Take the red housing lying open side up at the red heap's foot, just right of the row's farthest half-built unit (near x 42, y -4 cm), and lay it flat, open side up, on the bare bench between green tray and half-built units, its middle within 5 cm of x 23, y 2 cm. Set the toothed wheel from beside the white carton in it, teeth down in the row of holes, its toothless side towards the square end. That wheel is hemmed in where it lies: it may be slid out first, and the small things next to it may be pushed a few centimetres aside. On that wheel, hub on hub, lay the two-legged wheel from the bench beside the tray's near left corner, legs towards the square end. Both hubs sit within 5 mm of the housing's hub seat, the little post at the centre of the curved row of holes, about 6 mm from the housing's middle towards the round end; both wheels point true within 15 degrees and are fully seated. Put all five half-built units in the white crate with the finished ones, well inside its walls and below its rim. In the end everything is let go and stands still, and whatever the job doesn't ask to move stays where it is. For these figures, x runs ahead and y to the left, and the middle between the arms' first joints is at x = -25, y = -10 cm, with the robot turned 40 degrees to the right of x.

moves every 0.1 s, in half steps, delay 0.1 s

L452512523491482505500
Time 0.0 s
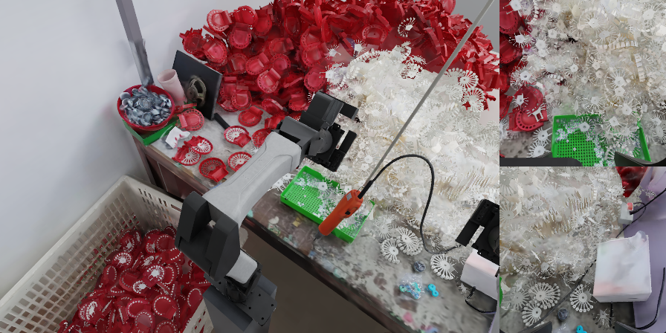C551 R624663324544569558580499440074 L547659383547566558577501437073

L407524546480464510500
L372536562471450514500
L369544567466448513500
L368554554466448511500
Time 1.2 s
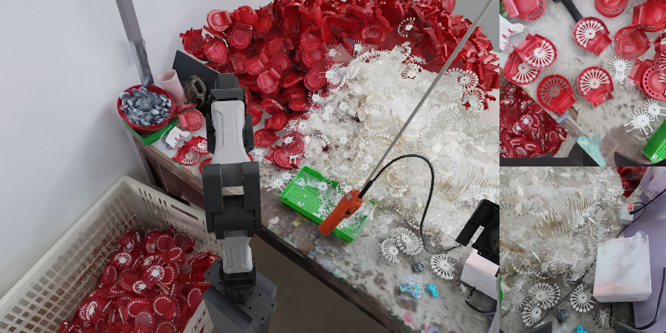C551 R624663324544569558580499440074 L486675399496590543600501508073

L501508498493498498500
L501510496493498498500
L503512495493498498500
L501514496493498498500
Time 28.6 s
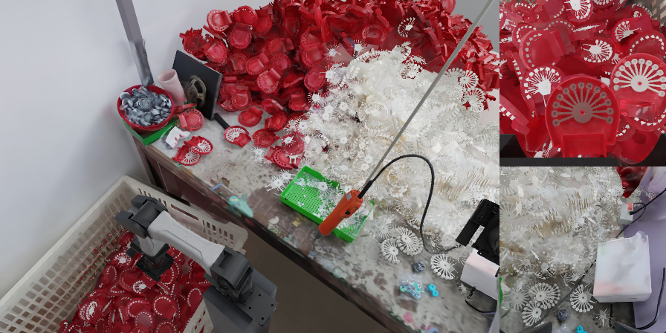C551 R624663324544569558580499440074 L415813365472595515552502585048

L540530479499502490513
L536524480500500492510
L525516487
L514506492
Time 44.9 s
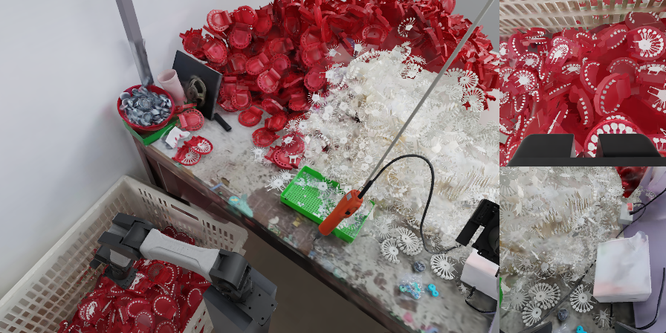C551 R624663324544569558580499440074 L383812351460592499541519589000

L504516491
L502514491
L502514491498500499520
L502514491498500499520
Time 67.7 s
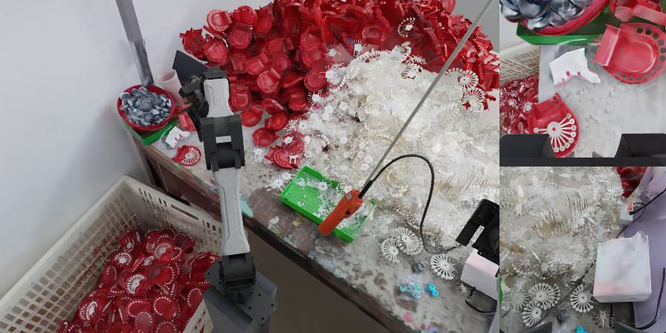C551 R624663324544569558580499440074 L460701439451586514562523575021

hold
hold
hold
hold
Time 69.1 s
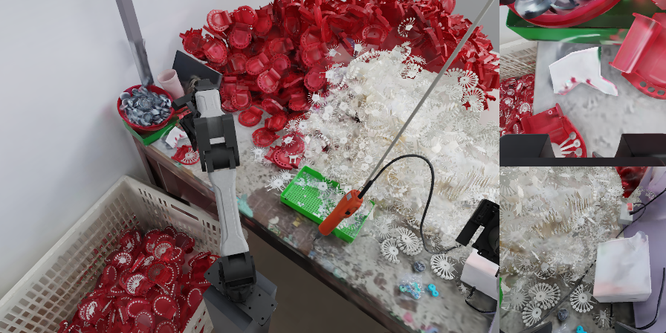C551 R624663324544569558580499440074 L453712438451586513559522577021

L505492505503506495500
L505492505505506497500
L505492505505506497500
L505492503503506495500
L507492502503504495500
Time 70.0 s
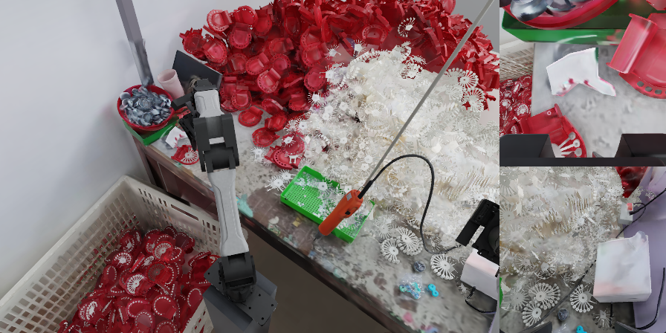C551 R624663324544569558580499440074 L453712439453587515561520576021

L502492501
L502494501
L501494502
L501494502
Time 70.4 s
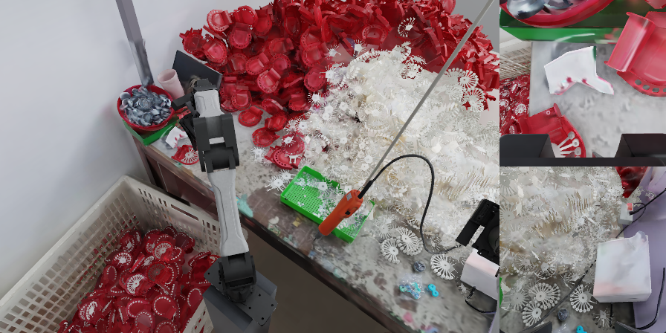C551 R624663324544569558580499440074 L453712439454587515562519576021

L501494502
L500494500
L498494501
L498494501
L498496501
L498496501
L496496501
L498496501
L496496501501500502480
L496498501501500502480
L496498501501500502494
hold
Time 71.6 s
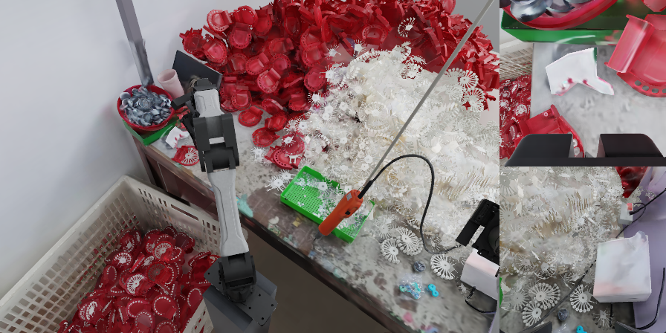C551 R624663324544569558580499440074 L453711439454587516562519576002

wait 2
L499492502
L499482502504500501499
L498452507511500503499
L497424511518500504499
L498434509516500504499
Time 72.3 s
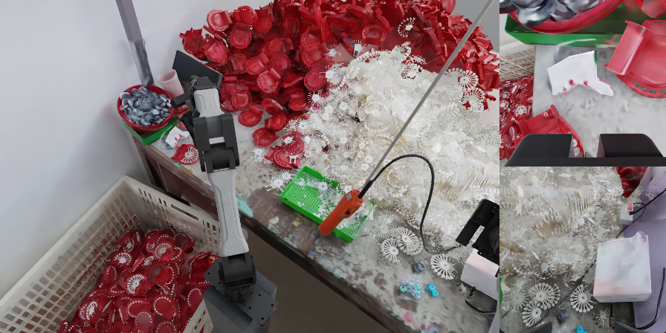C551 R624663324544569558580499440074 L453708439453586518562518577002

L499462504509500502499
L500496500
L499516498
L501518498
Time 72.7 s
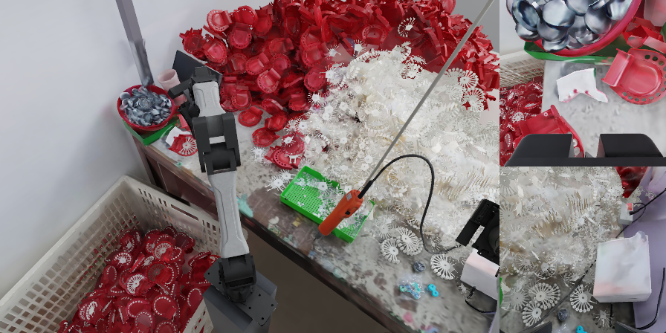C551 R624663324544569558580499440074 L453700441452584524561514578002

L502518499
L501518498
L501516498
L501516498
L501516498
L501516498
L501516498
L502516499
L500514500
L500510500
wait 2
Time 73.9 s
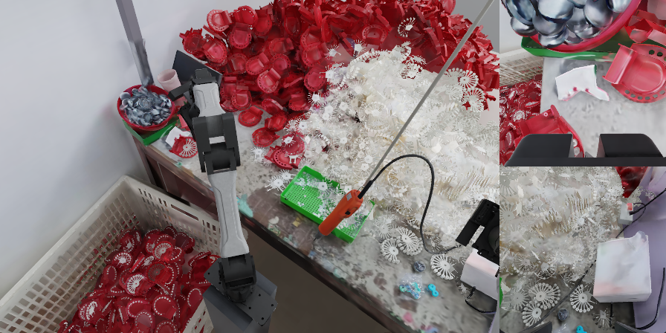C551 R624663324544569558580499440074 L453702440452585522561515577002

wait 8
L468490457491500498499
L437486411482500496499
L404492377485500498499
L384482370
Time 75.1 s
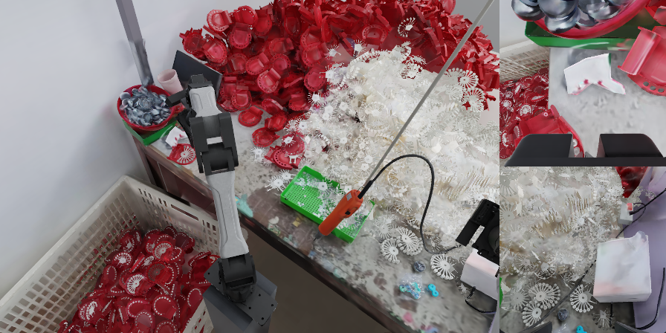C551 R624663324544569558580499440074 L449706432454588515562519576002

L384492376505504503499
L396514377505508503499
L412546381502510499499
L423568384499510496499
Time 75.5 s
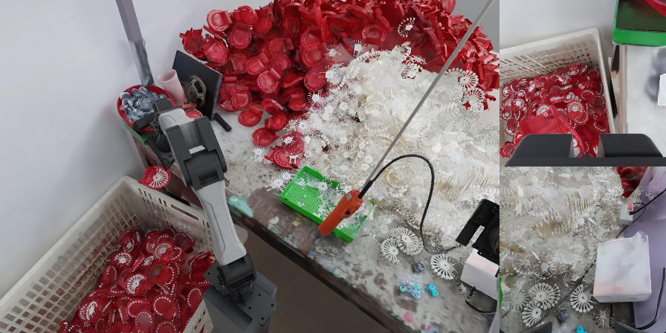C551 R624663324544569558580499440074 L428712412453587515558518579002

L448596417503510489499
L470616450510510483499
L490644478513510478499
L510678477511508470499
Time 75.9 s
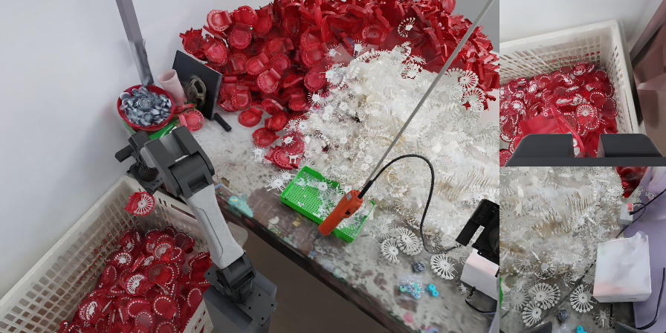C551 R624663324544569558580499440074 L416728400455587521559511580002

L519694470510506466499
L513688472511504466499
L507676479514502469499
L501670489517502471499
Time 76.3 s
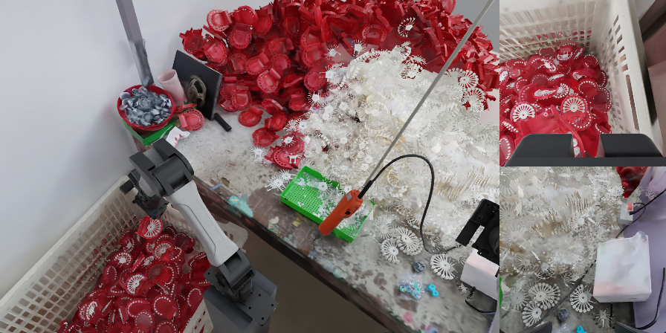C551 R624663324544569558580499440074 L417761395469592525560498580002

L489652507521502478499
L481640513522502482499
L482620517518502489499
L484606517513502494499
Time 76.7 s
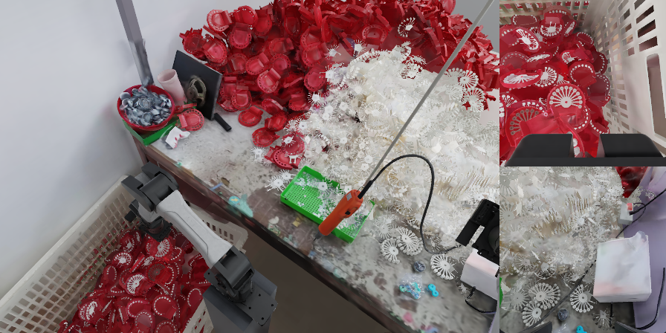C551 R624663324544569558580499440074 L418791392482593531557484580002

L488580516508502500499
L486564516507502502499
L483544515505502503499
L481534515505502505499
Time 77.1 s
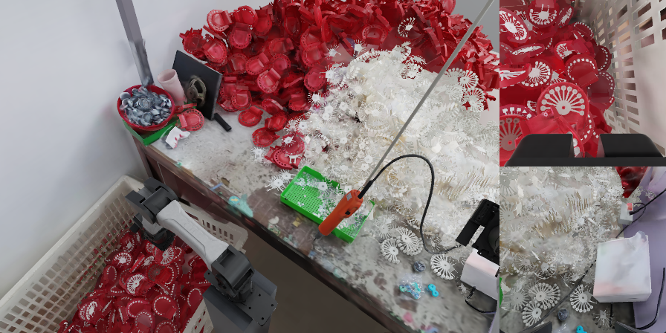C551 R624663324544569558580499440074 L419806392484593534557480580002

L481516513505502505499
L484506510
L486500508
L486498508
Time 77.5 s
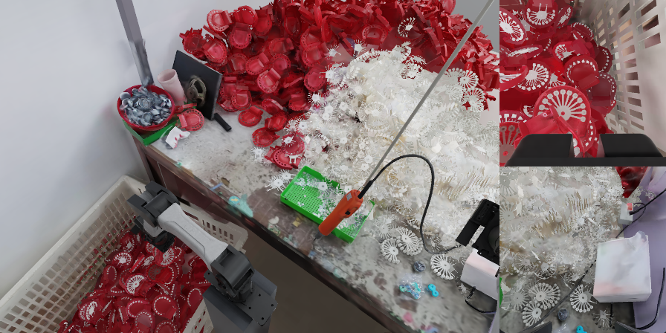C551 R624663324544569558580499440074 L418810393484592535558480579002

L488498508502500501519
L488498508502500501519
L489498505501500502515
L494500500
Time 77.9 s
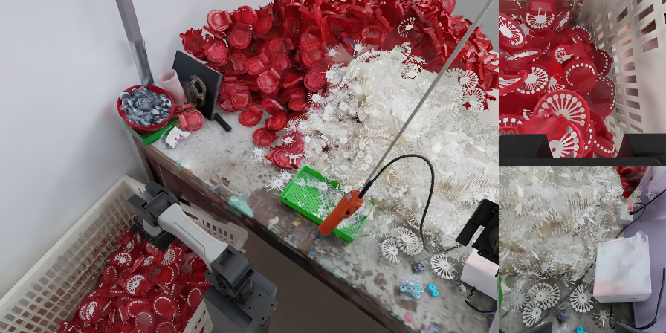C551 R624663324544569558580499440074 L417809394483592536558479579022

L499502496
L500504494
L502504493
L501502496
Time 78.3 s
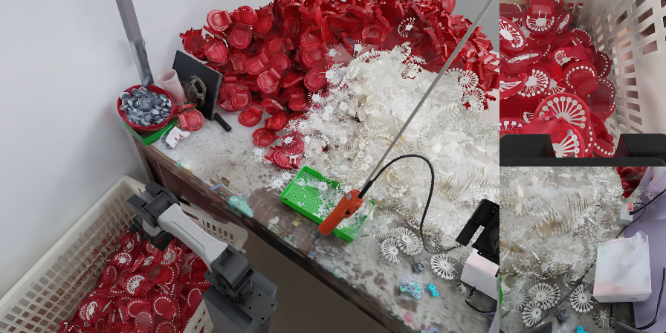C551 R624663324544569558580499440074 L416810394483592536558480579020

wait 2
L489480507503500503500
L481462515503500505500
L473446522506500507500
L465428530506500509500
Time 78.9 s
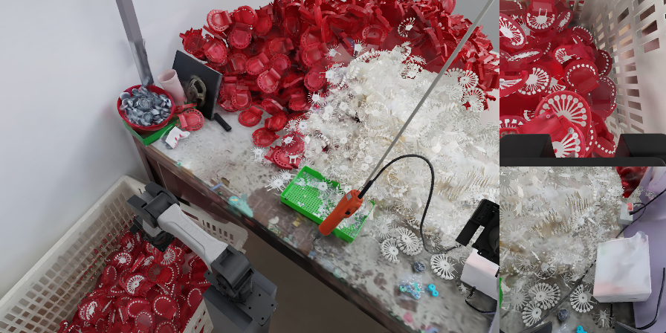C551 R624663324544569558580499440074 L417810393483592536558480579020

L459428534509500510500
L461438533509500510500
L471452524506500509500
L481464515503500505500
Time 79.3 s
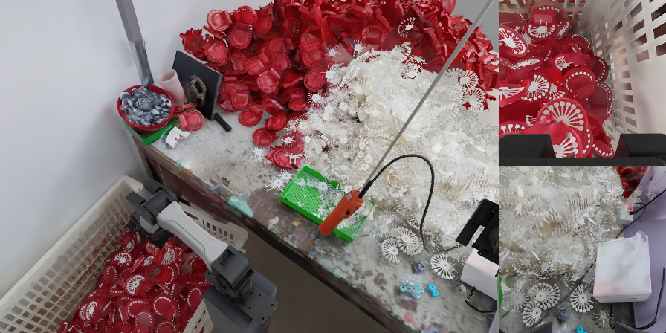C551 R624663324544569558580499440074 L414805396482591537558479579020

L483468513503500505500
L483468515503500505500
L483470515503500505500
L483476513503500505500
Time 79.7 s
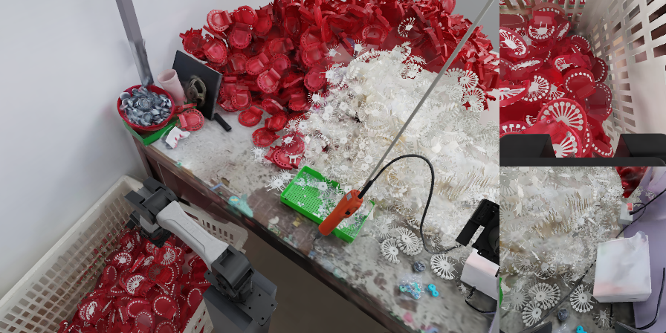C551 R624663324544569558580499440074 L414803396481591538558479578020

L490486509
hold
L505504497
L505504497
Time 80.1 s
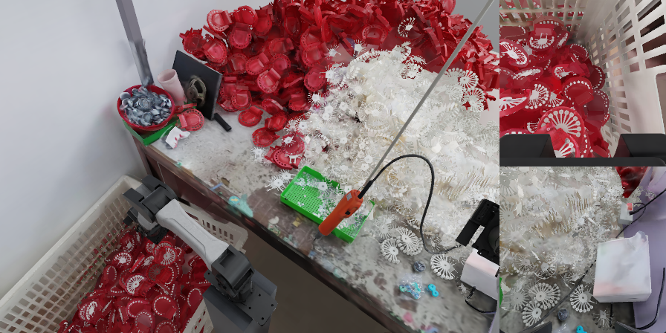C551 R624663324544569558580499440074 L412800398480590539559479578020

L501504498
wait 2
L492456510503506505500
L482410519506512509500
L495352518510532514500
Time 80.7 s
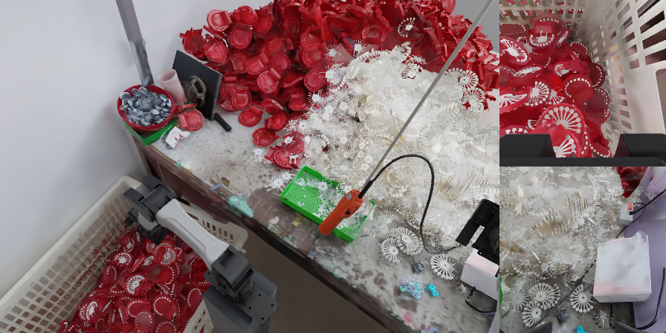C551 R624663324544569558580499440074 L413799397480590539560480578020

L503314520513550519500
L525298510513568519500
L543304499509578518500
L559314490506584515500
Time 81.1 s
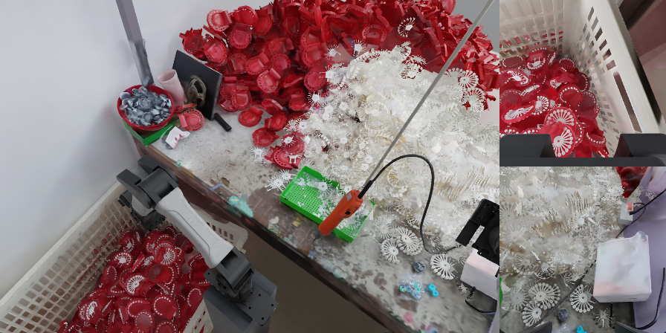C551 R624663324544569558580499440074 L414769397482587547577483561020

L563318489509588516500
L560318492511588518500
L557314495513590519500
L561328502515590523500
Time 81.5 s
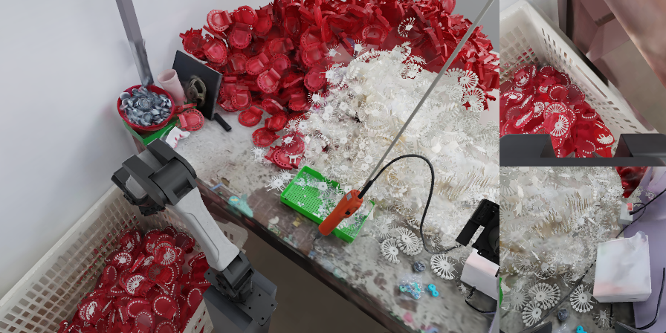C551 R624663324544569558580499440074 L424737392499586551596486525020

L568342513517592524500
L581370530519596524500
L589386544521598523500
L589392555523598525500
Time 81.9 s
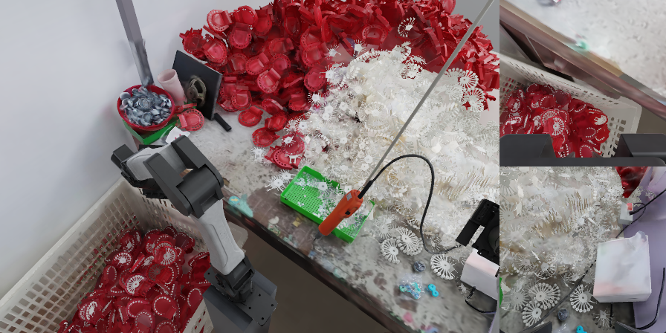C551 R624663324544569558580499440074 L437712389516585550598493481020

L591392552523596525500
L593398560523592525500
L596404565523588525500
L614432585520576520500
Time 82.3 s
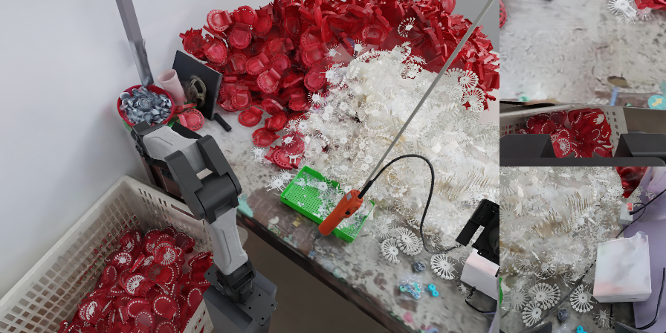C551 R624663324544569558580499440074 L453697395532584544578503437020

L627456600517564516500
L639476609511552511500
L640492613507544511500
L637506616503538510500
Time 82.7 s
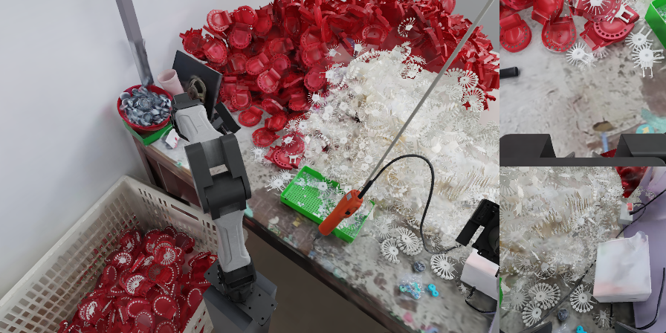C551 R624663324544569558580499440074 L475689410540583539547518414020

L637518610496532509500
L627526602496526507500
L617530595496522507500
L587556570495512505500
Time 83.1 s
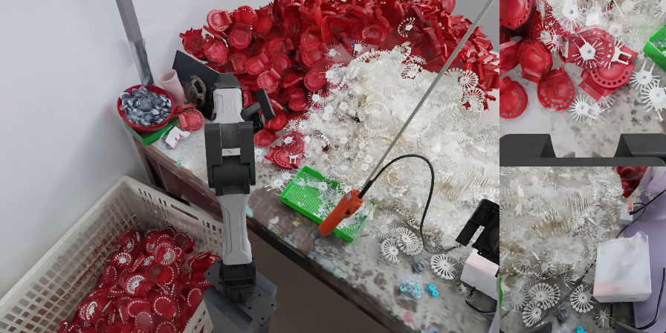C551 R624663324544569558580499440074 L498689429544584532525523406020

L563580549493506504500
L533570524490498503500
L515550510490496501500
L507526504494496500500
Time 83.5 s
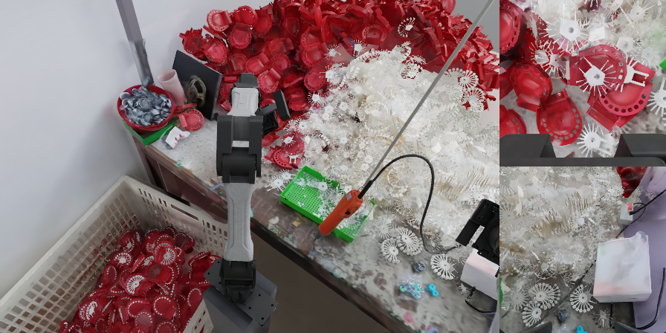C551 R624663324544569558580499440074 L508696436544585530519523405020

L507522504494498500500
L509522502494498500500
L508522500494498500500
L509520502494498500500
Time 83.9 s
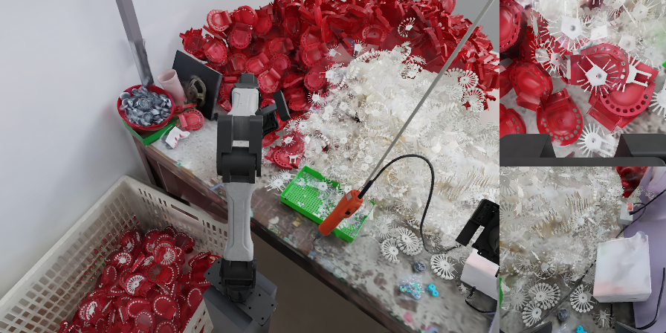C551 R624663324544569558580499440074 L508697436543585530520523405020

L507516502
L505506503
L503496503
L501490504
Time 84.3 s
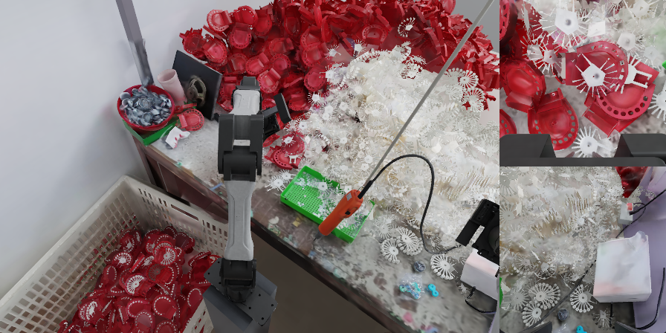C551 R624663324544569558580499440074 L509700436543586527521520404020

L501494502
hold
hold
L509516510503504497500
L519534518505506495500
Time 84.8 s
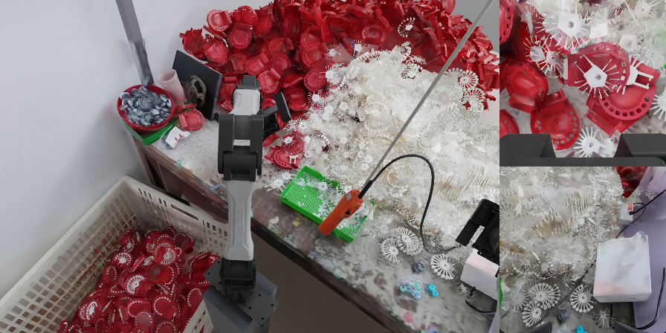C551 R624663324544569558580499440074 L509700437543586528521521404020

L526552520504510491500
L534572510497512490500
L529570498494510491500
L527560491492508494500
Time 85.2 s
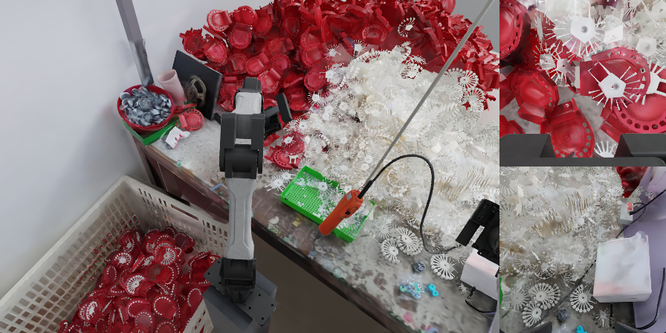C551 R624663324544569558580499440074 L512704443546582533520526406020

L519546485493506496500
L514540484493504496500
L509536481491504496500
L507536479489504497500
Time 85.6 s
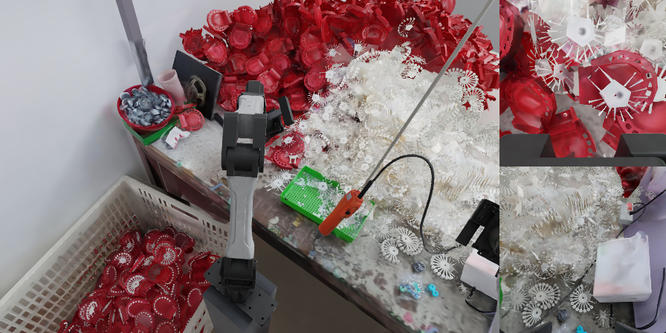C551 R624663324544569558580499440074 L514707445547582533518527406020

L504534478491504496500
L505530480491504496500
L505526480491504498500
L505526480493504498500
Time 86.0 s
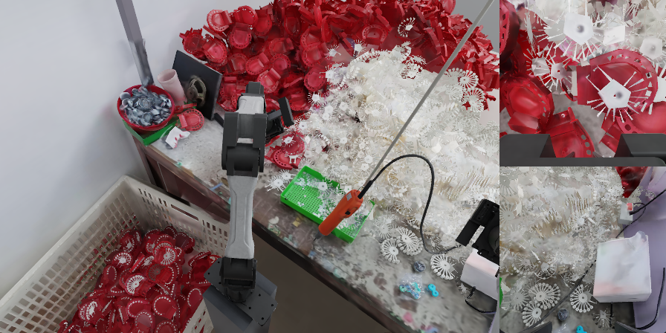C551 R624663324544569558580499440074 L514708444548582532518526405020

L503524481493502498500
L502518485493502498500
L501506498
L500500500
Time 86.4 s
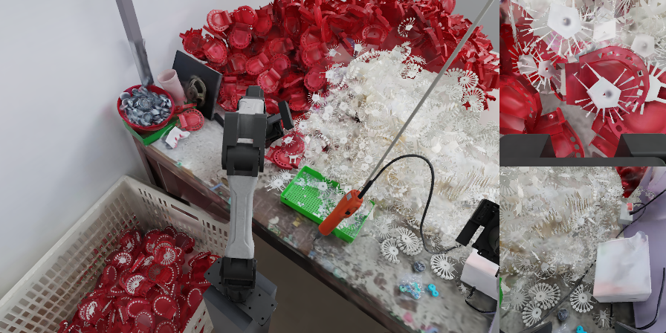C551 R624663324544569558580499440074 L515711442549582528518522404020

hold
hold
hold
L499496502
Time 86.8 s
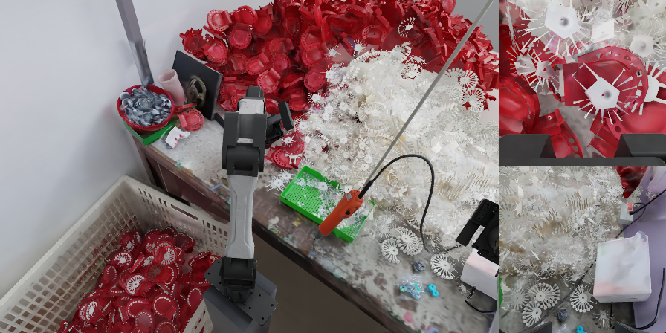C551 R624663324544569558580499440074 L515712442549582528517522404020

L499496502
L499496502
L499496504
L499496502
L499496504
L499498504502500501480
L499498504502500501480
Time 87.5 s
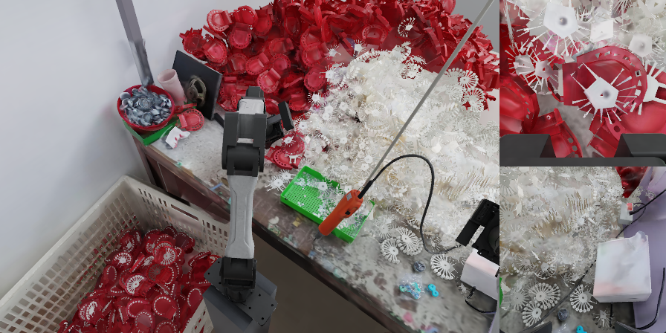C551 R624663324544569558580499440074 L515712441549582527517522404013

L499498504502500501494
L501498504
L501498504
hold
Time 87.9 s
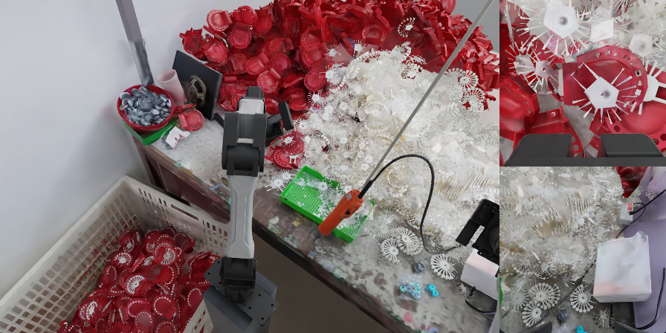C551 R624663324544569558580499440074 L515712441549583528517522404002

L494494500
L487490497
L482486495504500499498
L477480492
L474460488508500500498
L472442487512498499498
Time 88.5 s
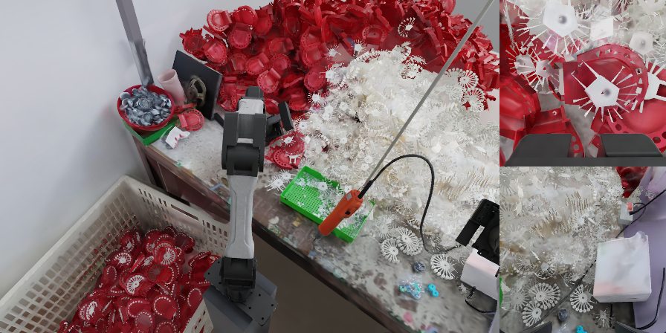C551 R624663324544569558580499440074 L514712442549583528516523404002

L470422475514500498498
L472412466516502498498
L471426431508504498499
L468446397498506501499
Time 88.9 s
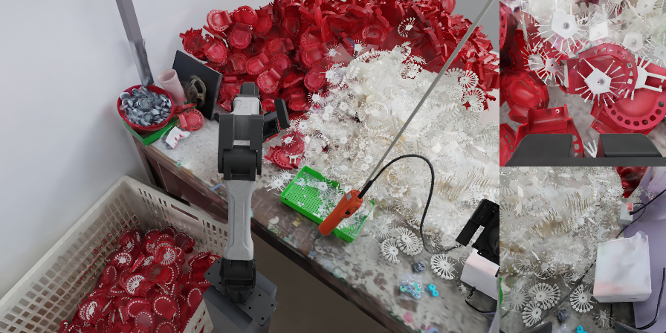C551 R624663324544569558580499440074 L510704439549581532515528405002

L469468370488508501499
L469476363486510502499
L469480363488510501499
L470480365490510503499
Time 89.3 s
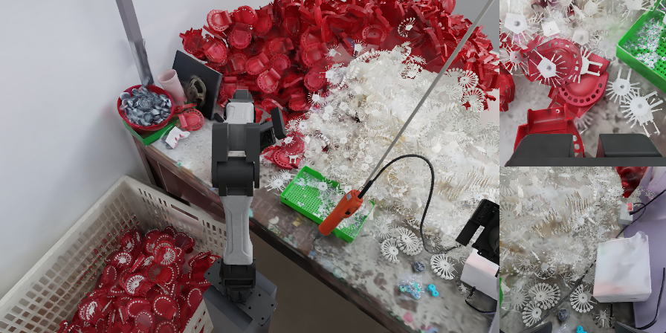C551 R624663324544569558580499440074 L506700418548585523511519403002

L471496377499508502499
L474514389505508503499
L475538401511508501499
L476552411515506502499
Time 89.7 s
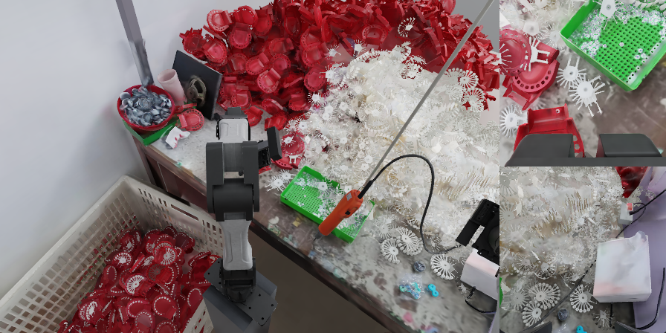C551 R624663324544569558580499440074 L502701398548586518507517402002

L484534440511504501499
L493512465
L496496493506502498499
L497494495
